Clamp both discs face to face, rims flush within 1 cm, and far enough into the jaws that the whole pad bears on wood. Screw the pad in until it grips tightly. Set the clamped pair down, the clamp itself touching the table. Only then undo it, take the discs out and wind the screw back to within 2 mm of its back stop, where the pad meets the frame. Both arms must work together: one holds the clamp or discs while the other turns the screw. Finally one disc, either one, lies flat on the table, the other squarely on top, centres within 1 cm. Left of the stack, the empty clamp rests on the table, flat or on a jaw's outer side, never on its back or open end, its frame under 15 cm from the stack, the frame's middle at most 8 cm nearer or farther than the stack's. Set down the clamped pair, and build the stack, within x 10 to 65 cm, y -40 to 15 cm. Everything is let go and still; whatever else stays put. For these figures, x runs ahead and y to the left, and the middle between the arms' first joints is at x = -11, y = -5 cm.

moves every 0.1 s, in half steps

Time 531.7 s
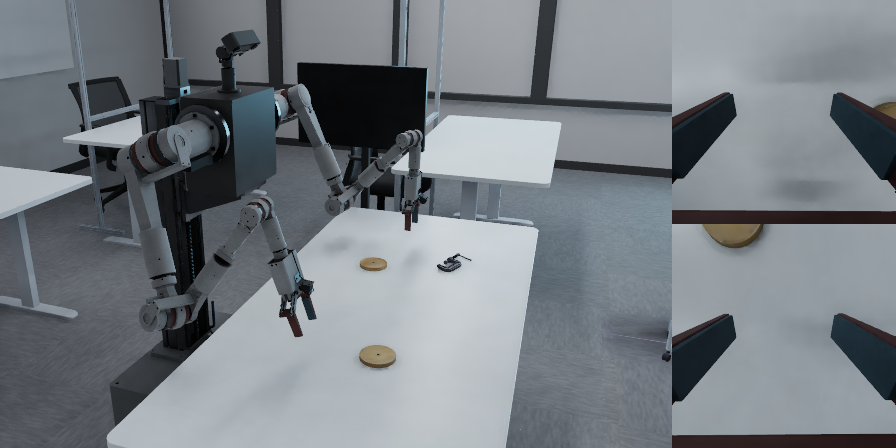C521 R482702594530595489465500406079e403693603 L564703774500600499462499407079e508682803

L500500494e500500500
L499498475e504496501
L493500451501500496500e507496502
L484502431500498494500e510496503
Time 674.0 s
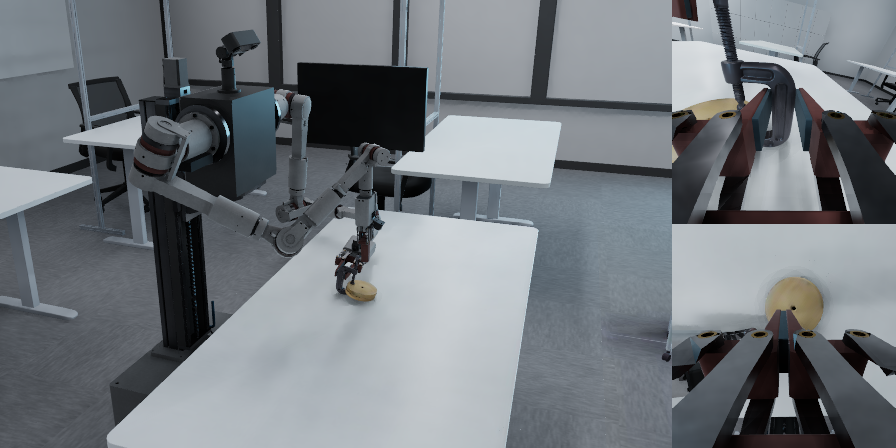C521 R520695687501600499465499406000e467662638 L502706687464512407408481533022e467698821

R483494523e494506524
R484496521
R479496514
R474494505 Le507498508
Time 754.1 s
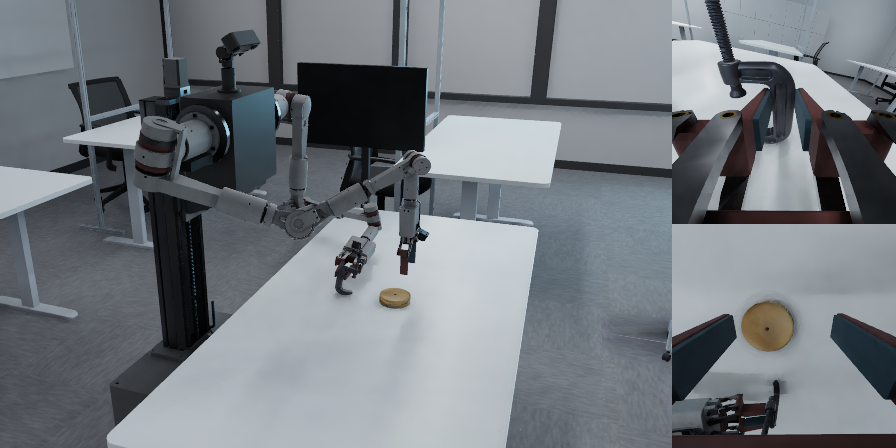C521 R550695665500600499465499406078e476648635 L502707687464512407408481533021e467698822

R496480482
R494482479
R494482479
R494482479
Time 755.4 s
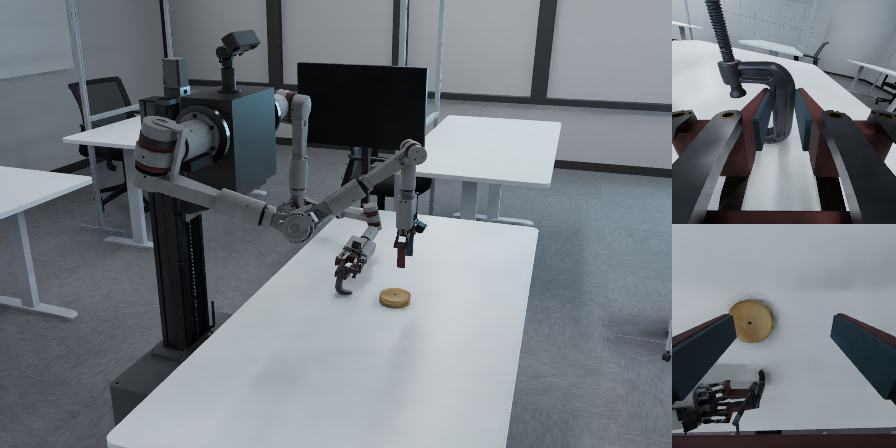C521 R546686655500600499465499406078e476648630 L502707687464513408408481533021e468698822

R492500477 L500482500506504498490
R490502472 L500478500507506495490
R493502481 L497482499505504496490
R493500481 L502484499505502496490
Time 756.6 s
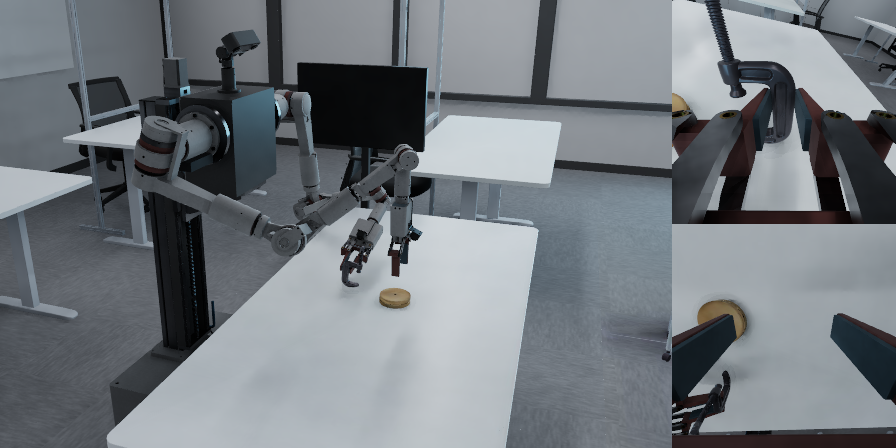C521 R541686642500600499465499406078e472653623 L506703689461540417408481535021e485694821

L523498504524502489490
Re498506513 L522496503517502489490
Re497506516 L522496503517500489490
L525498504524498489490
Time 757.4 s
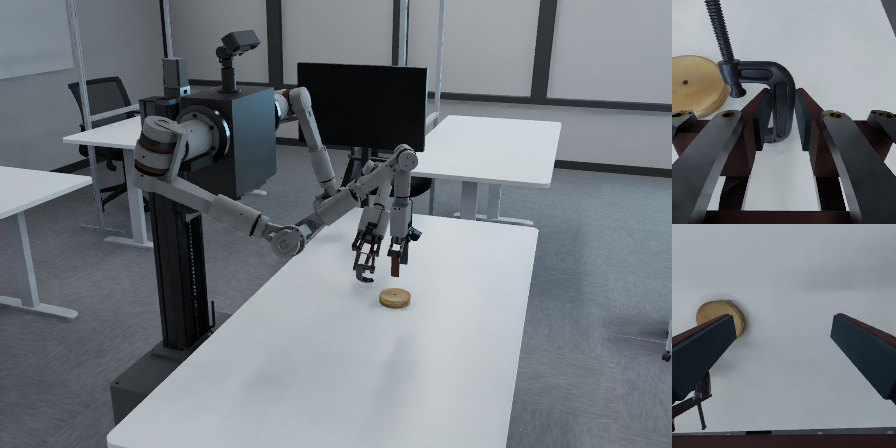C521 R541686641500600499465499406078e472654624 L516704692471570435405484526021e503686813

L518498502519496493490e543474478
L525500506524492491490
Re498504513 L518498502518496491490
Re498504513 L517498500519494493490
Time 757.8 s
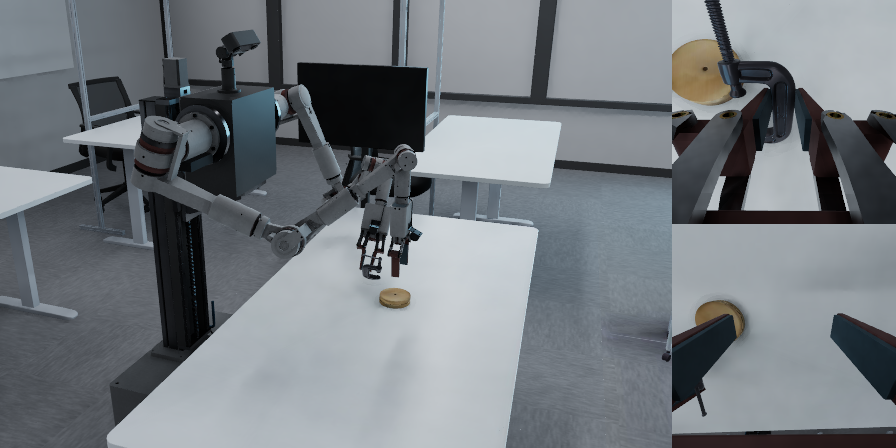C521 R541686641500600499465499406078e472654625 L521705693478581446403486519021e511681808

L523502504525490493490
L517498500517494494490
L517500500516490496490
L523504504524486496490
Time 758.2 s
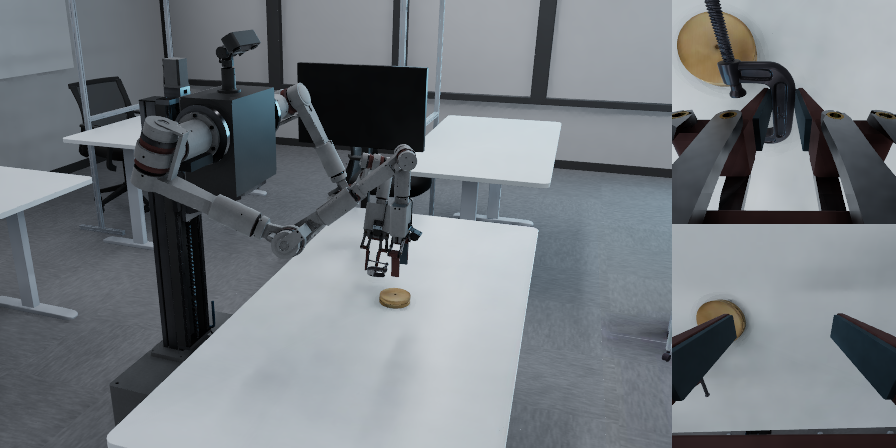C521 R541686641500600499465499406078e472654625 L526706694485590459401487508021e516677800

L515500501518492496490
L517500500516490498490
L523506504523484498490
L515502501516490496490
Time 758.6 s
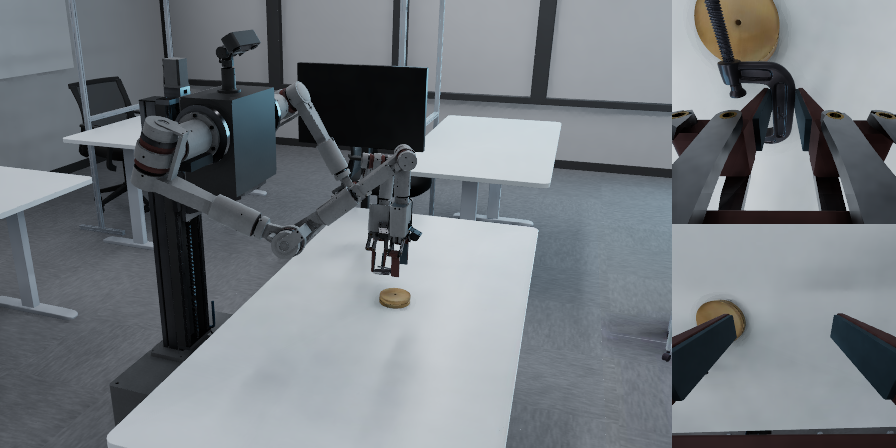C521 R541686641500600499465499406078e472654626 L530707695490595472401489497021e520672792

L515502501516488498490
L523506504523482500490
Re498504511 L515502501515490499490e496490459
Re498504513 L515502501515488501490e494492460
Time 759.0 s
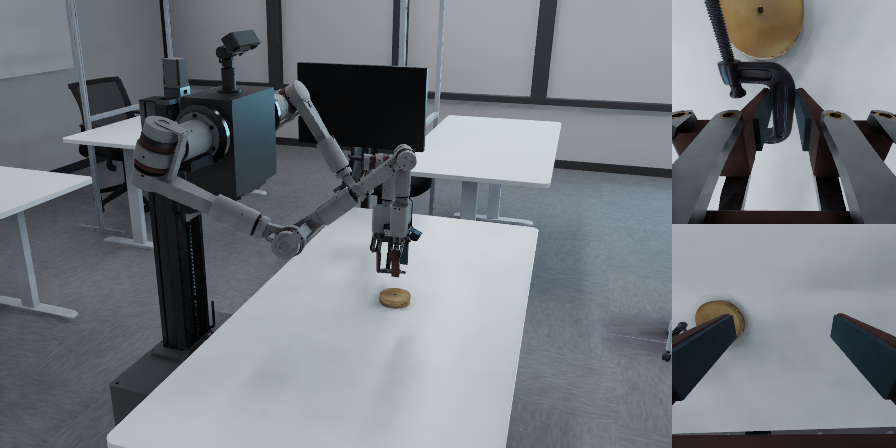C521 R541686641500600499465499406078e472654627 L534708696494599485401491485021e521668784

L520504501520478503490
L513502500513486502490
L515504501513486502490
L523508504520478503490
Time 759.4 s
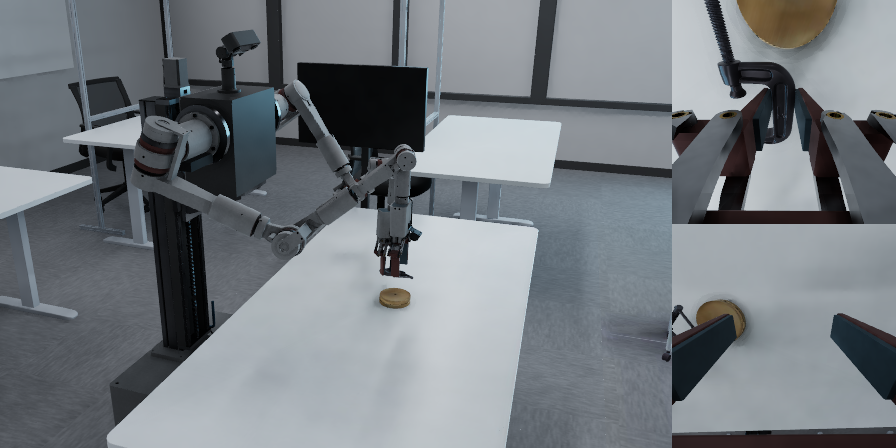C521 R541686641500600499465499406078e472654627 L538710697493600497405493471021e521664776

L513504500513486502490
L513502500512486504490
L521506505517476507490
L513504502510484503490
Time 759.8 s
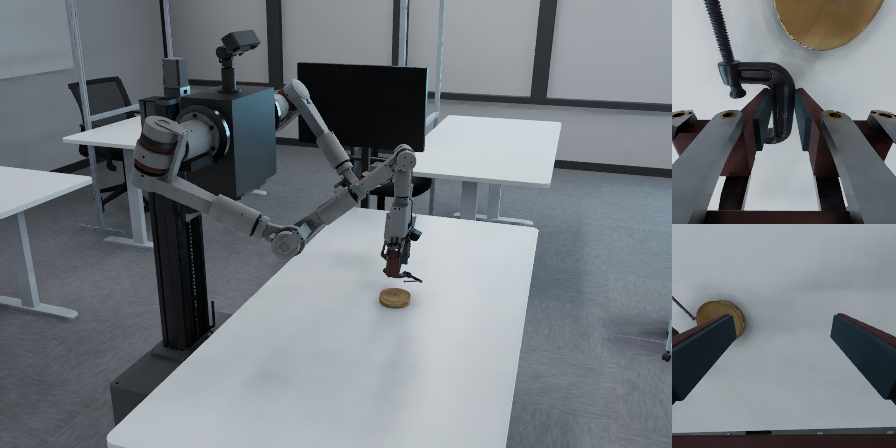C521 R541686641500600499465499406078e472654627 L542711698490599507410494457021e522659769

L513504500510484505490e516470486
L520506503515474507490e521454475
L516502503510484503490
L511506500508486504490
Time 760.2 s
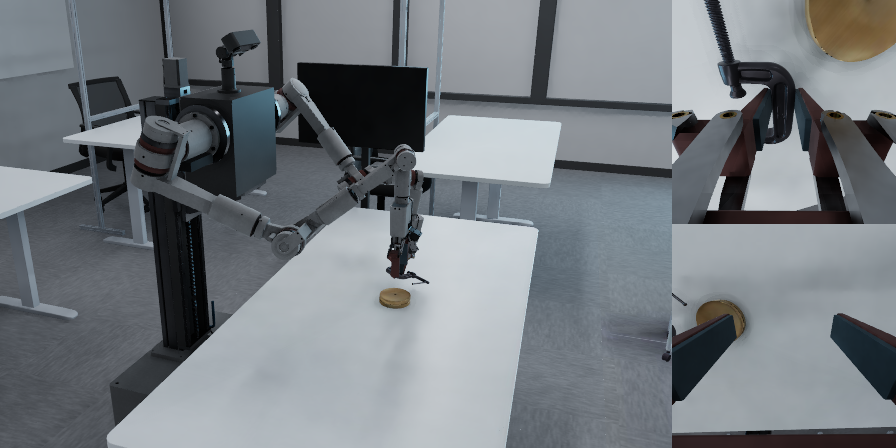C521 R541686641500600499465499406078e472654627 L545713699486598514417496444021e525654766

L516512503511478507490
L511518502508484505490
L504522499503494503490e511486502
L500518500e514490510
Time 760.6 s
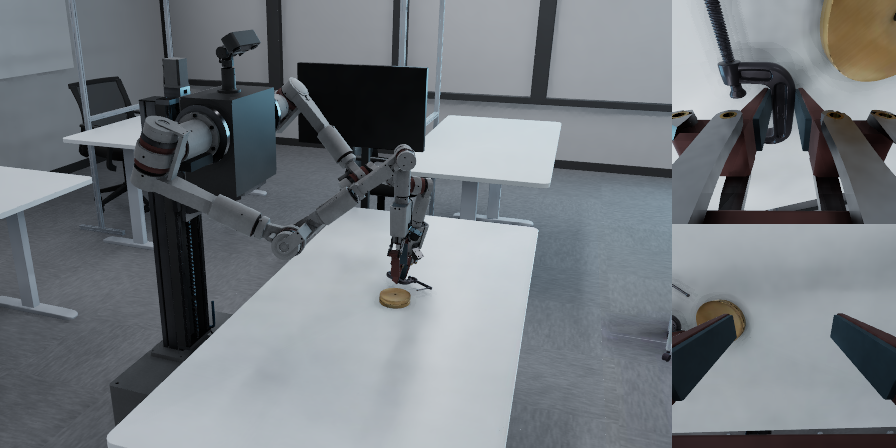C521 R541686641500600499465499406078e472654627 L547716699481597516423496436021e525650763

L501518502
L500524500
L497522499
L497514499
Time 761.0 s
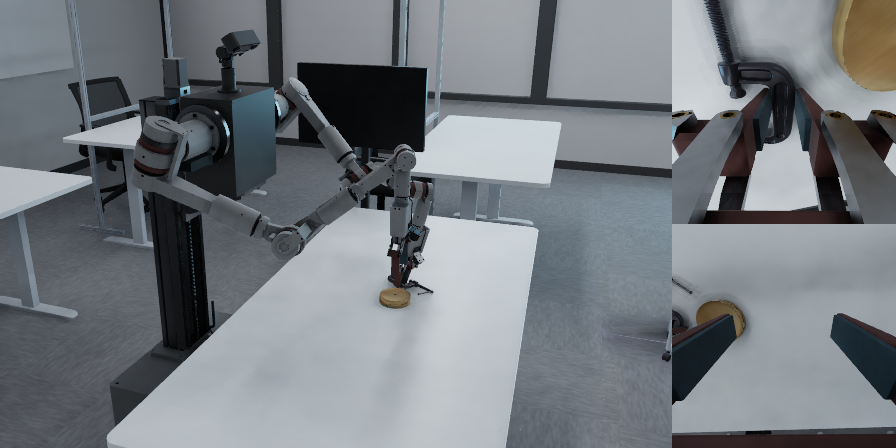C521 R541686641500600499465499406078e472654627 L548720699482597517423496436021e526650764

L497510499
L497506499
hold
L499500498498500501515
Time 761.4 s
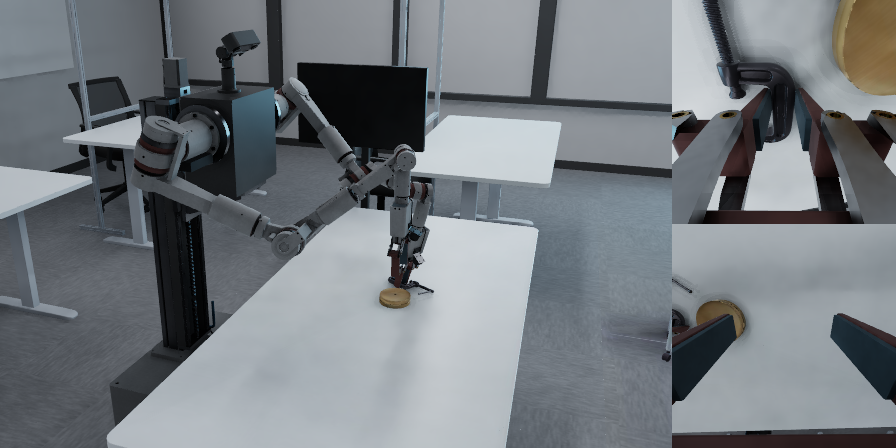C521 R541686641500600499465499406078e472654627 L548720699482597516424497436022e526650763

L500500500498500501515
L499490498500502500513
Re500502511 L502476495
Re500502511 L505472492
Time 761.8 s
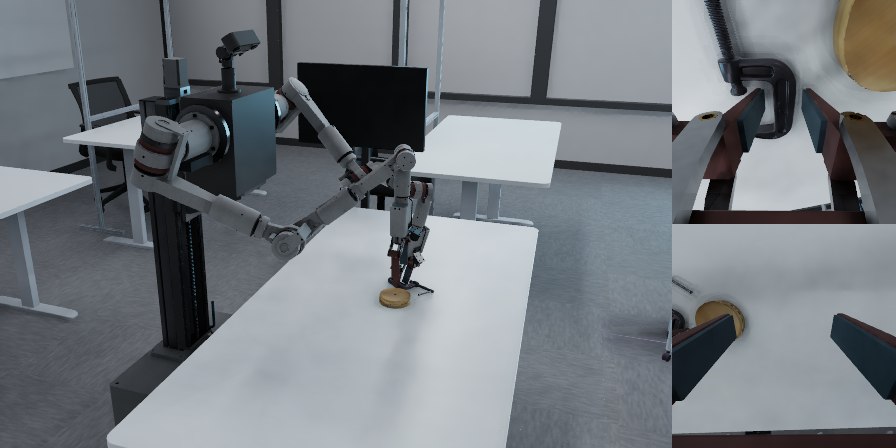C521 R541686641500600499465499406078e472655628 L548719699482597517423497436034e526649763

L504480494
L502480495e511482502
L504474494e513478502
L508470497
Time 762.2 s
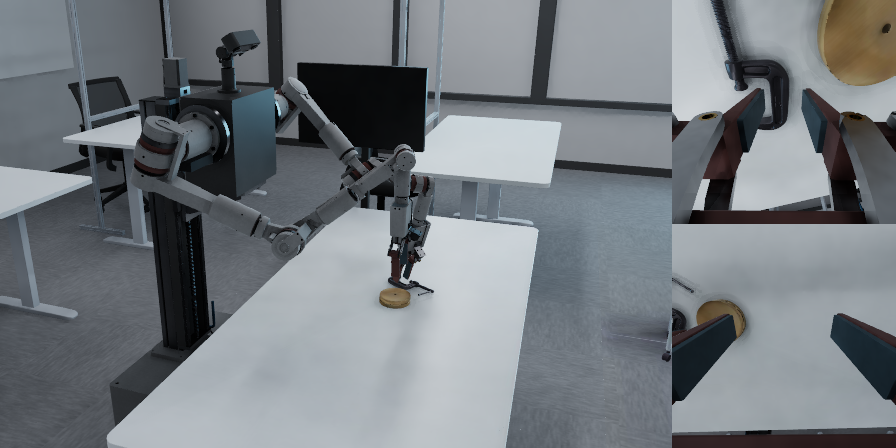C521 R541686641500600499465499406078e472655628 L549714697482597517423496437034e528646762

L505472496
L506472494
L506472494
L504476494
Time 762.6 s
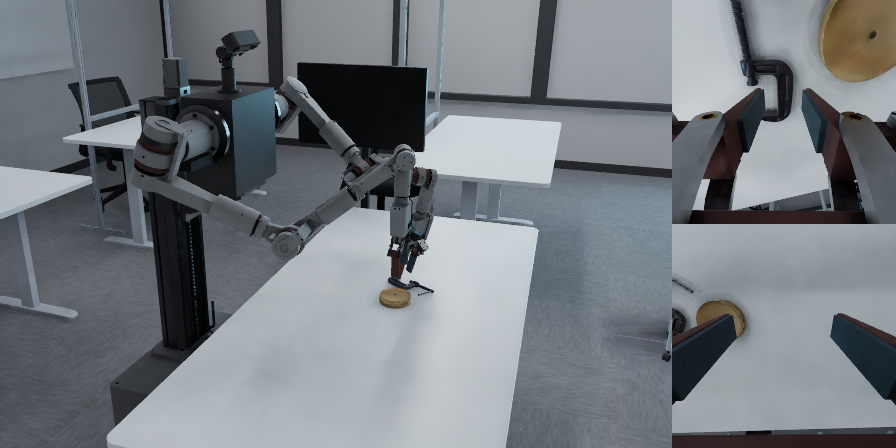C521 R541686641500600499465499406078e472655629 L550709697482597517423497436034e529643762

L502478495
L502480495
L503482497
L503484497e510482503
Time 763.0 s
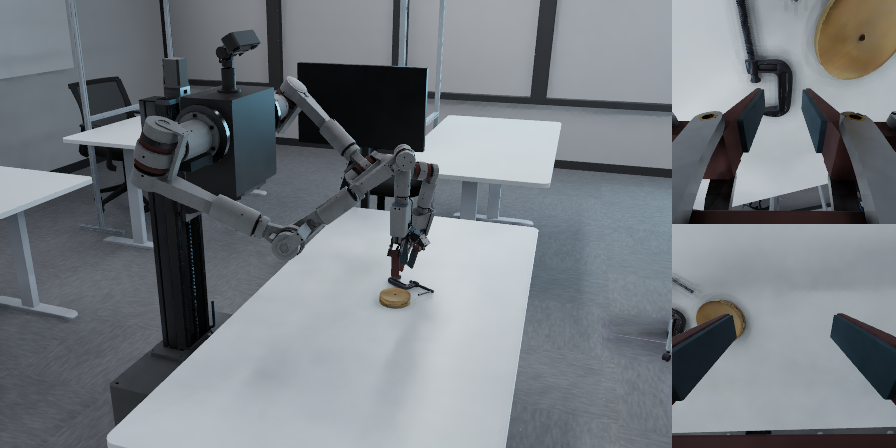C521 R541686641500600499465499406078e472655629 L551704696482597517423496436034e530640760

L502484495e510482503
L503484497
L503486497
L501488497
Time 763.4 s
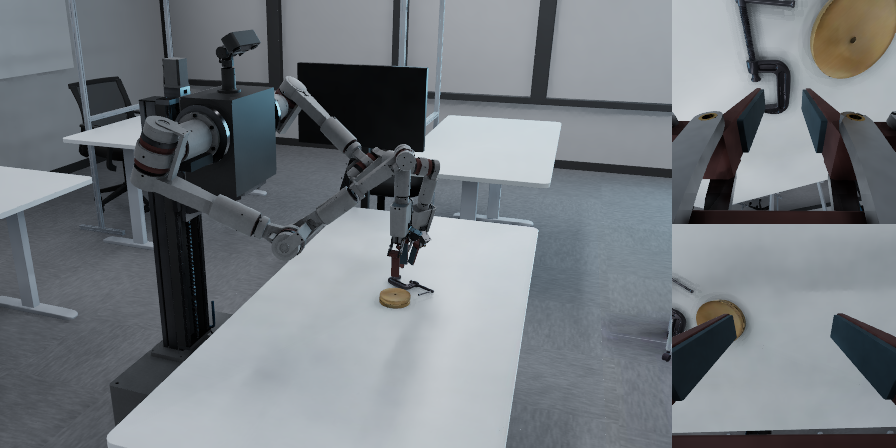C521 R541686641500600499465499406078e472655629 L551702696482597517423497436034e531637760

L501490497
L501492497
L501492497
L501492497
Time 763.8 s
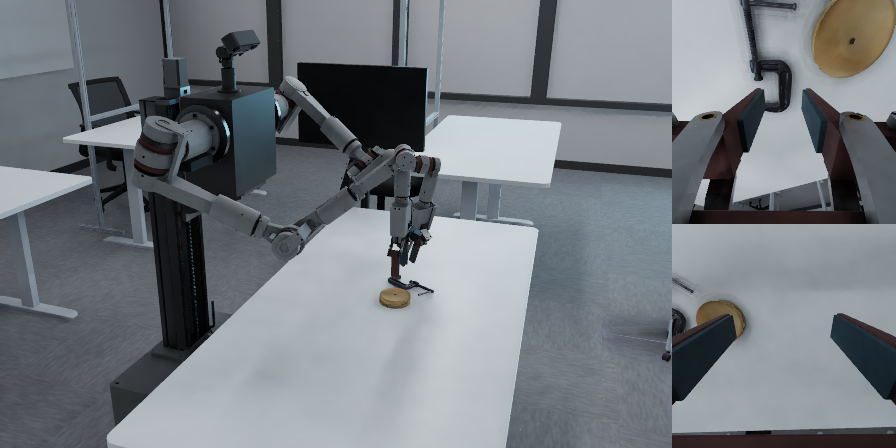C521 R541686641500600499465499406078e472655629 L552700696482597517423497436034e531636760

L501492497
L499492498
L499494498
L501494497
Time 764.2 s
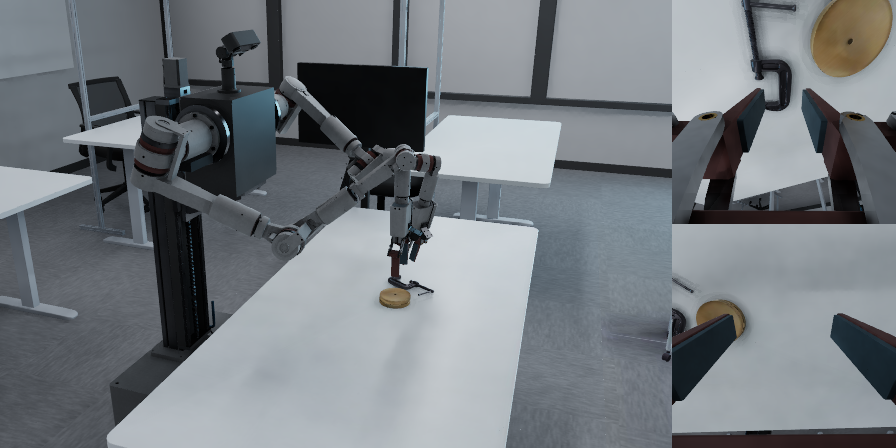C521 R541686641500600499465499406078e472655629 L552699695482597517423497436034e531635759

L501494497
L500494500
L500494500
L501496497
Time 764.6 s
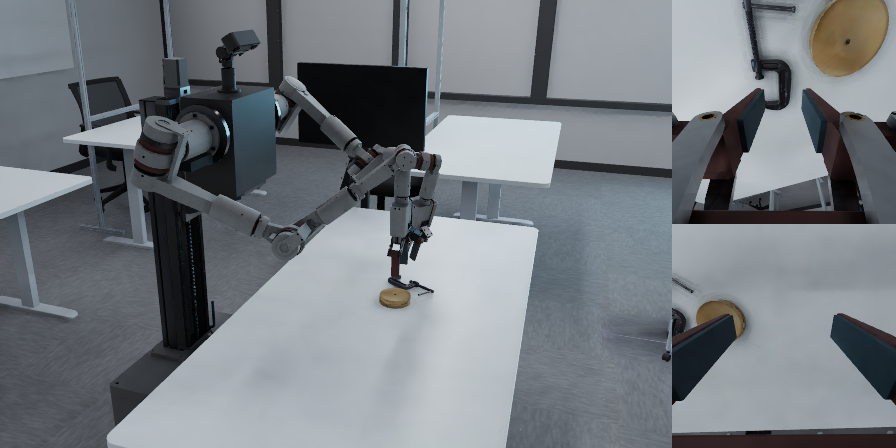C521 R541686641500600499465499406078e472655629 L552698695482597517423497436034e531635759

L501496497
L499494498
L499494498
L499494498
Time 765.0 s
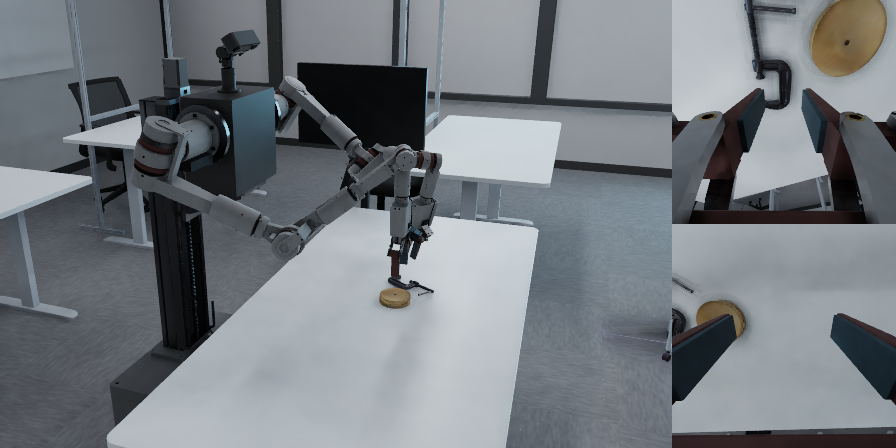C521 R541686641500600499465499406078e472655629 L553697695482597517423497436034e531634759

L499496498
hold
hold
hold
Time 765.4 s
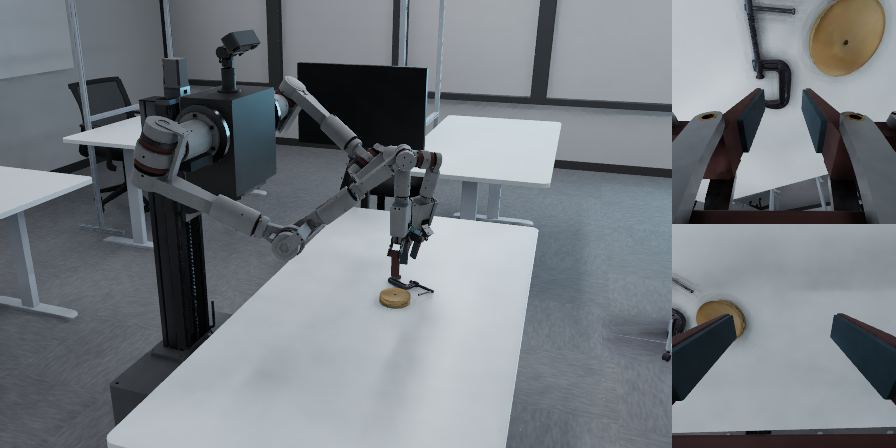C521 R541686641500600499465499406078e472655629 L553697695482597517423497436034e531634759

hold
hold
hold
hold
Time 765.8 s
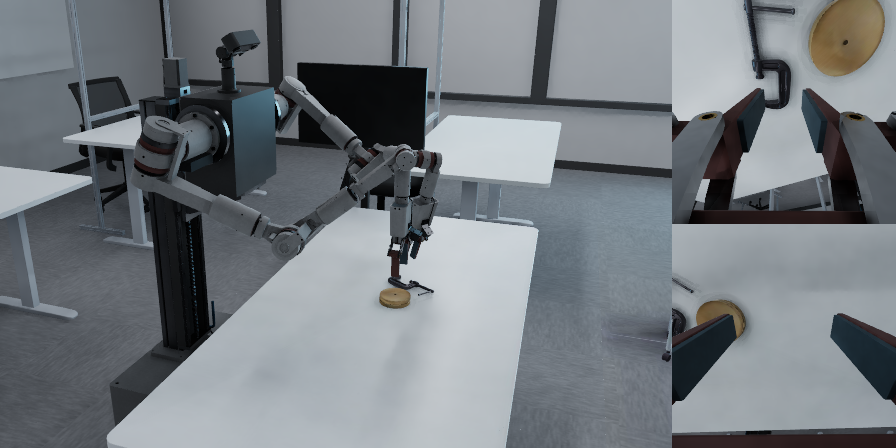C521 R541686641500600499465499406078e472655629 L552697695482597517423497436034e531634759

hold
hold
hold
hold
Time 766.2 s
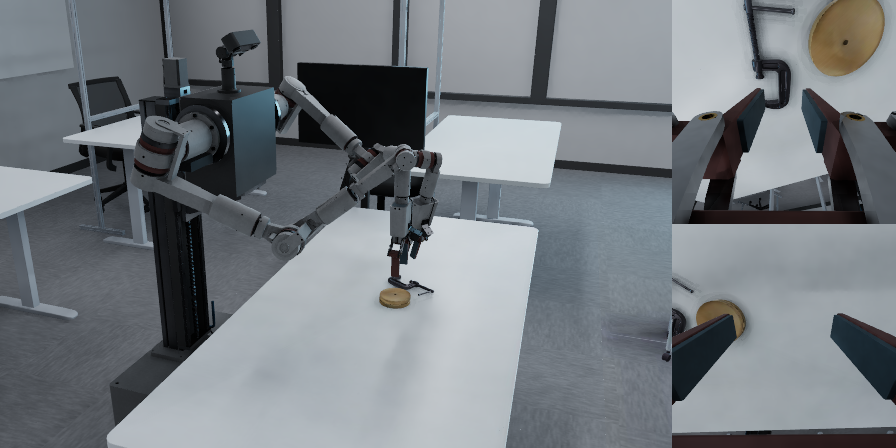C521 R541686641500600499465499406078e472655629 L552697695482597517423497436034e531634759

done
